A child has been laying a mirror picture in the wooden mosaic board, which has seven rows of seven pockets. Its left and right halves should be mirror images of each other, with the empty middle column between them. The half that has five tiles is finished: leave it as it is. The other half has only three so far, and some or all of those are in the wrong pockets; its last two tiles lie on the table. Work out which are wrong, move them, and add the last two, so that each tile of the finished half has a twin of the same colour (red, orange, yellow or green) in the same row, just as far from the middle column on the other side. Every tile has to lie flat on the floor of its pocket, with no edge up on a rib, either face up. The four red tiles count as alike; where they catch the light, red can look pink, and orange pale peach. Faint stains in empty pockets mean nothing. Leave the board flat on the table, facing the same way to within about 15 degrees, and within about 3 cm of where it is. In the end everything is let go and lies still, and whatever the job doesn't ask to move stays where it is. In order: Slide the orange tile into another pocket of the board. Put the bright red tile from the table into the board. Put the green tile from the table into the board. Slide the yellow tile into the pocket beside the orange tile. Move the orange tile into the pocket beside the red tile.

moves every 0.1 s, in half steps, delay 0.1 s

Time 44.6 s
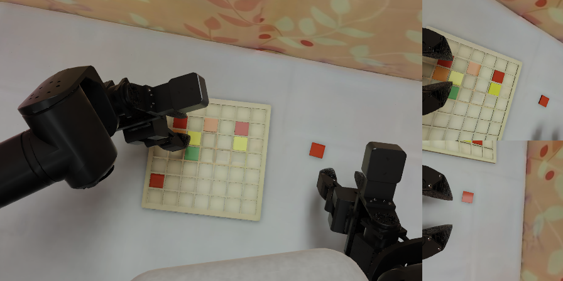C579 R557736285509587548598500483038e554686181 L489740304541591509519501402033e402667251

R475532548491512504500 L451494487500474500500
R475542537490512502500 L450496485500474498500
R472552536490514502500 L444496486500470500500
R472546526493510503500 L451498487498474500500
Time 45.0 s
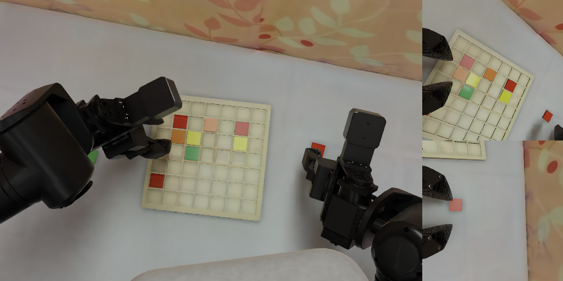C579 R553744294512590541596500472038e556688191 L478740302538591517539501408033e399670240

R484520513 L452494485500472498500
R496504503e527500505 L438496483500464500500
R498500502e539500503 L458498484500476498500
R502504500 L463498487500478498500
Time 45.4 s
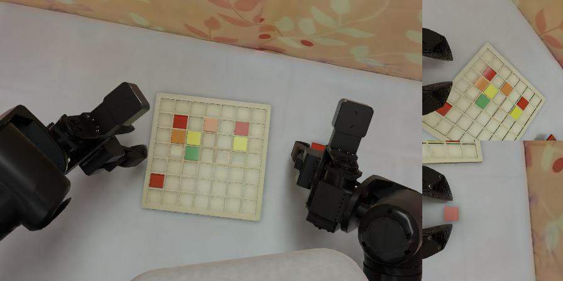C579 R551747295512591540595501470038e558688194 L467739299534591525557501418033e399673227

L455498488500476500500
L455500488500476500500
Re544496504 L473500495500484500500
Re554496504 L478500494500488500500
